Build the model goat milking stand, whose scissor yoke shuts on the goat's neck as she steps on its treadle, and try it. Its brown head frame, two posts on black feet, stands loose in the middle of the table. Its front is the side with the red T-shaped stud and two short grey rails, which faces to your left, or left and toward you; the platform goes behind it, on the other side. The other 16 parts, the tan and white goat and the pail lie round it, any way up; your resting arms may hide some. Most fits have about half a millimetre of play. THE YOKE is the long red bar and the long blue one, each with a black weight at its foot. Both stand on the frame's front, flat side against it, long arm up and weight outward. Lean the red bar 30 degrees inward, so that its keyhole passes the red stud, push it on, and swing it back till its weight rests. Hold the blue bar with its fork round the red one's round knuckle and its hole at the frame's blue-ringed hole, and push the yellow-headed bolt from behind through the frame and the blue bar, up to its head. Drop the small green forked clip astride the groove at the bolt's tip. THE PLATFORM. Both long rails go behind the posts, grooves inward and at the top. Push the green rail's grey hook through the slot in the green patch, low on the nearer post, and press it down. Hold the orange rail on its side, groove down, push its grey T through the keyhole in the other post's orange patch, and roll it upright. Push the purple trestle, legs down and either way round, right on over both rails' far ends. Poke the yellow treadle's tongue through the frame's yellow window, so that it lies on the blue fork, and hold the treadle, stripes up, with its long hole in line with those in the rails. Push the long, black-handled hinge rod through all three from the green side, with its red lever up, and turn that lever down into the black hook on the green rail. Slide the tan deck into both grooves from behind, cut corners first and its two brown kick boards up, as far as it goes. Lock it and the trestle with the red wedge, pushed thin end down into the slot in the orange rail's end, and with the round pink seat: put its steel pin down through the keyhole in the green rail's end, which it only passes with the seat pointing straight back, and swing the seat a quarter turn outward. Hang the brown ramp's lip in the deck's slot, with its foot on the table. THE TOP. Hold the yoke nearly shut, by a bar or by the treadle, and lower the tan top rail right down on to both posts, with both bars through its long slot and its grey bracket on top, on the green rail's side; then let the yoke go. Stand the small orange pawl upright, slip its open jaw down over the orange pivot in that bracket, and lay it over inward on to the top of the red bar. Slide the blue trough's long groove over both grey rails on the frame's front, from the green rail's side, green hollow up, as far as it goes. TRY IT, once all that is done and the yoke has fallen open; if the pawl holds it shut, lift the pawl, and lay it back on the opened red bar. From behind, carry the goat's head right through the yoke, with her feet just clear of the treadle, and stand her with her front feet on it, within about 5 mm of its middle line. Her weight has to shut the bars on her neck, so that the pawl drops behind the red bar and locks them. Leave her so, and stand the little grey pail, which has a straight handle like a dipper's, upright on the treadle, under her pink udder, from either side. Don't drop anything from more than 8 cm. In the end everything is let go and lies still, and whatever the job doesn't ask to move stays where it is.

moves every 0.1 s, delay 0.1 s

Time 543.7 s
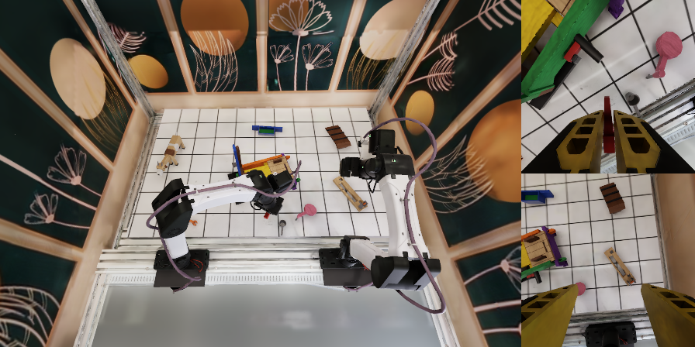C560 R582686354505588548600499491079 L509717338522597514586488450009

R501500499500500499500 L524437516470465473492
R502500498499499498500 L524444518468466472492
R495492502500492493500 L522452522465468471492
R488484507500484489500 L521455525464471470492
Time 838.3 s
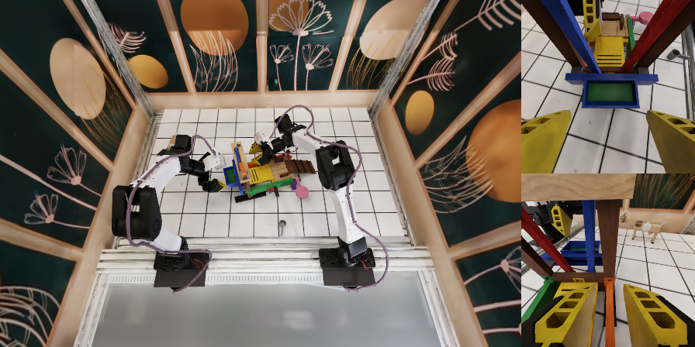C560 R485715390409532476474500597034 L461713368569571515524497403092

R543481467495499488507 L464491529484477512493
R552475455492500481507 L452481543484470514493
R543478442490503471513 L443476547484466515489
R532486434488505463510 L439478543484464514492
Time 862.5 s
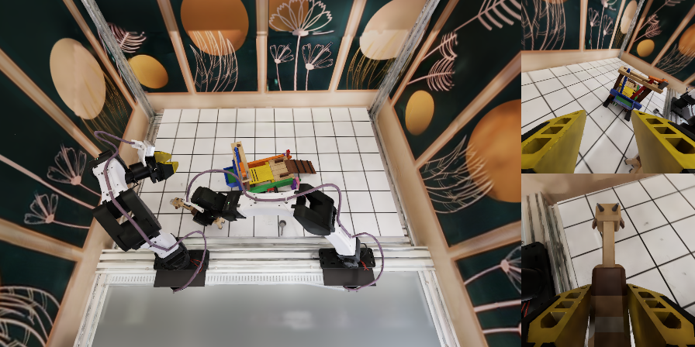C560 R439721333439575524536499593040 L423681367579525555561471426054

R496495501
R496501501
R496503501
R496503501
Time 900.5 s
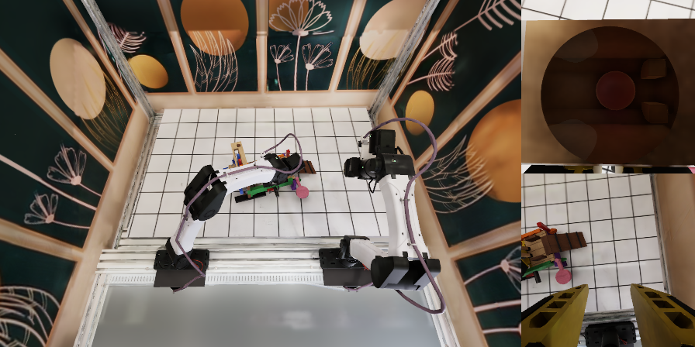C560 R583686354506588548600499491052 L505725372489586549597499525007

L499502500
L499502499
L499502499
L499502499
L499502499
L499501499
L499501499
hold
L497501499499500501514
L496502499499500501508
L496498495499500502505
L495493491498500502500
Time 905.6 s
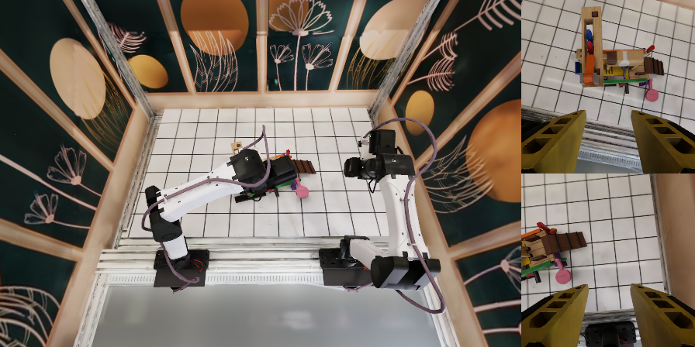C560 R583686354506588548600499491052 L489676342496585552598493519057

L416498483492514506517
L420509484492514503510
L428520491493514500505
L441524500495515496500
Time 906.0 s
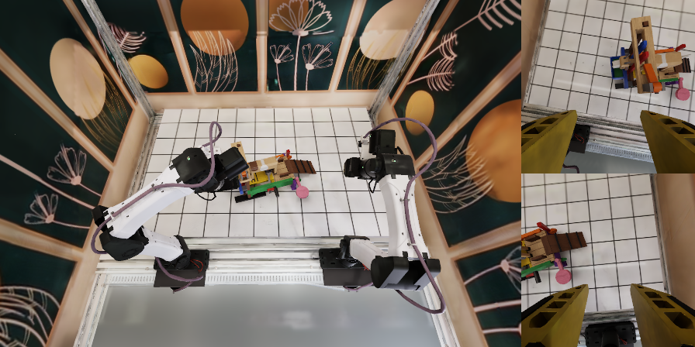C560 R583686354506588548600499491052 L463674340494587549599499515077

L457524512498516495500
L469521521501518495500
L474513531505519495500
L473507537508519496500
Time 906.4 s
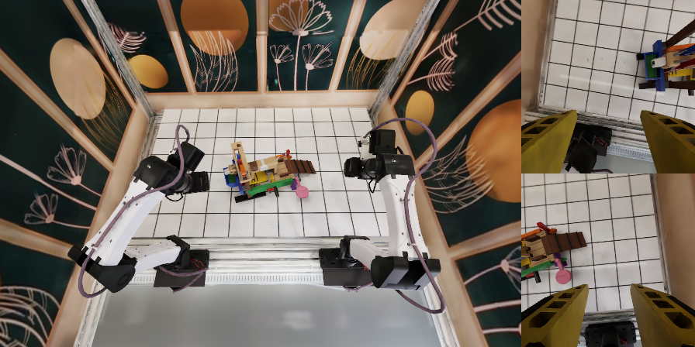C560 R583686354506588548600499491052 L436684342493591541599501514077

L470500538511518498500
L469496537512517500500
L473494528511511500500
L477495522508505499500
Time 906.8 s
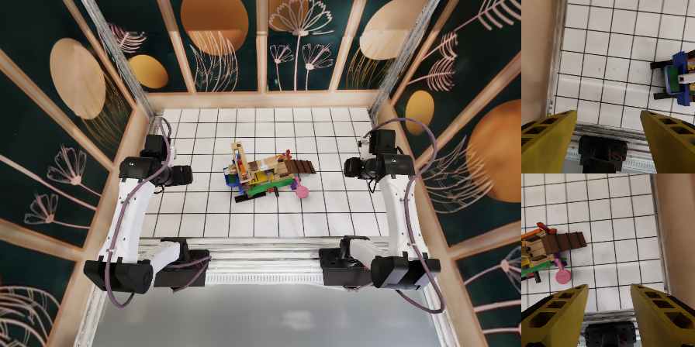C560 R583686354506588548600499491052 L421686351494590543599501512077

L491497516507505498500
L501497513506506498500
L508495511507507497500
L508495510506506497500
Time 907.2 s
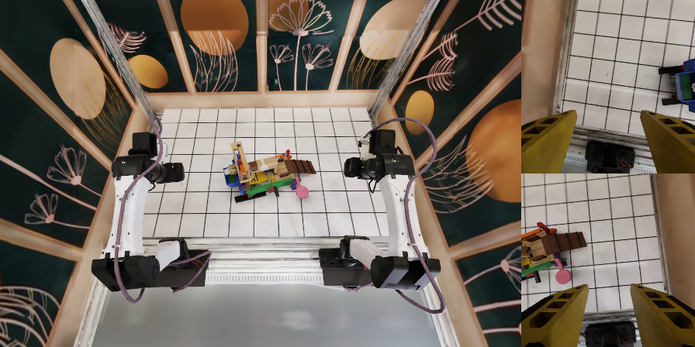C560 R583686354506588548600499491052 L415687353492589544599503512077

L508496510506506497500
L508496510506505497500
L506496508505504497500
L504497505504503498500
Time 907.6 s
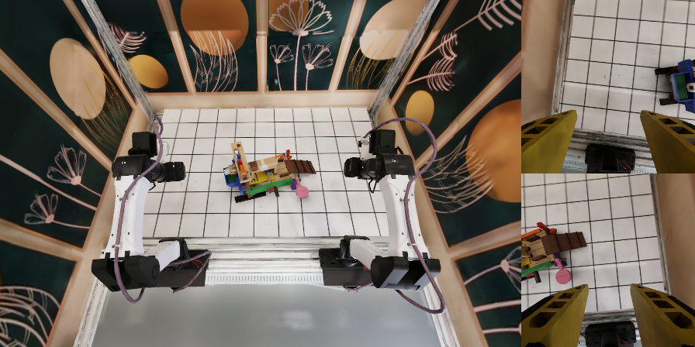C560 R583686354506588548600499491052 L416686355495588547600501509077

L502498502503501499500
hold
L500498499
L499497499
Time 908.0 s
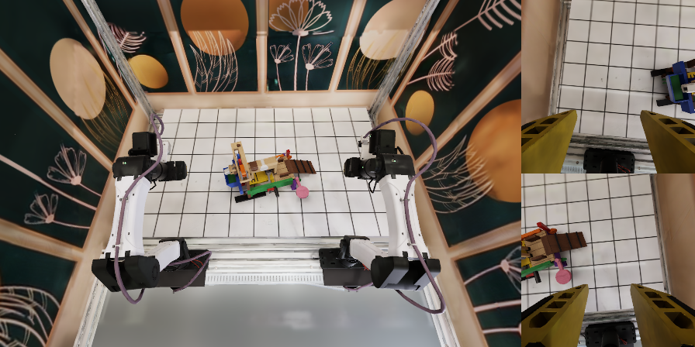C560 R583686354506588548600499491052 L417686356498587549600499507077

L499498499
hold
hold
hold
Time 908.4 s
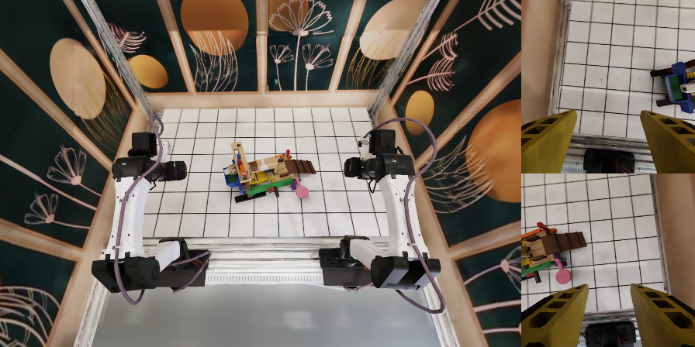C560 R583686354506588548600499491052 L417686356498587549600499507077

hold
hold
hold
hold
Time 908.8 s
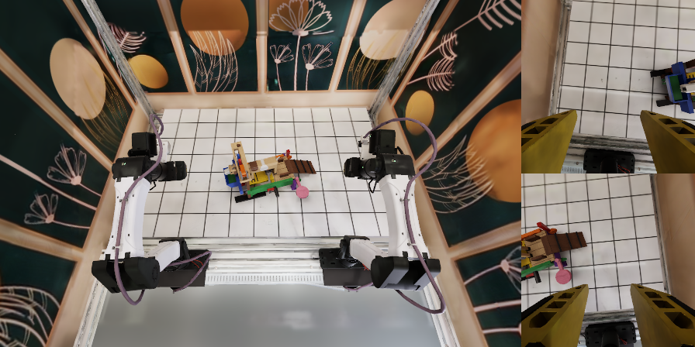C560 R583686354506588548600499491052 L417686356497587549600499507077

hold
hold
hold
hold
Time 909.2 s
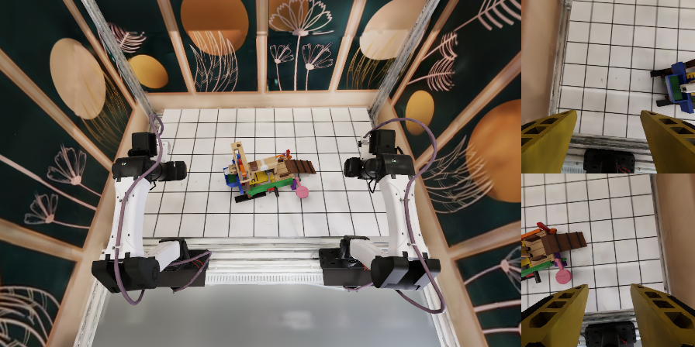C560 R583686354506588548600499491052 L417686356497587549600499507077

hold
hold
hold
hold
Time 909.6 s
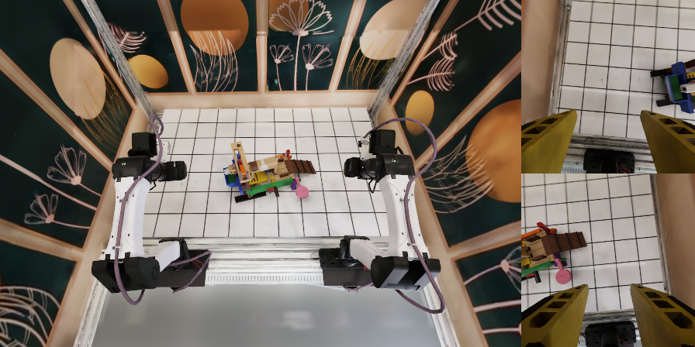C560 R583686354506588548600499491052 L417686356497587549600499507077

done
